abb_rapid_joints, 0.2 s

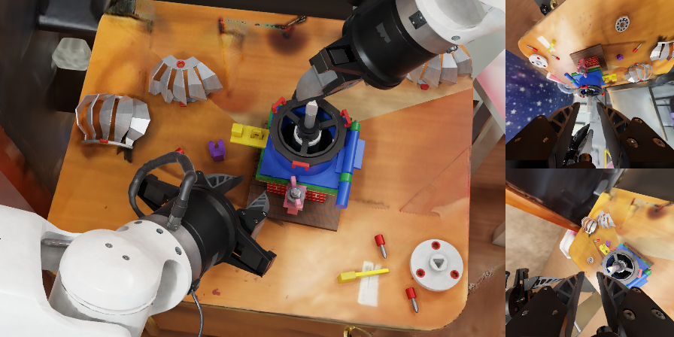R joints -4 -48 -11 -81 118 56 4, 453 -53 266, -3 60 -80, 45 -71 -55, 23. L joints -6 -48 48 -130 84 10 -45, 365 17 230, 62 -44 -65, 57 82 -1, 29. Camera 95 19 924, 39 -1 -92, -2 -100 0
T_ROB_R: MoveAbsJ [-4.0,-48.0,-11.2,-81.3,117.8,55.9,4.2], vmax, fine, tool0;
T_ROB_R: g_MoveTo 22.9;
T_ROB_L: MoveAbsJ [-6.3,-47.6,48.4,-129.8,84.2,10.3,-45.1], vmax, fine, tool0;
T_ROB_L: g_MoveTo 29.0;

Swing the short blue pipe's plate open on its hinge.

T_ROB_R: MoveAbsJ [-3.7,-50.6,-11.4,-79.4,114.1,56.6,6.2], vmax, fine, tool0;
T_ROB_R: g_MoveTo 22.3;
T_ROB_L: g_MoveTo 30.1;
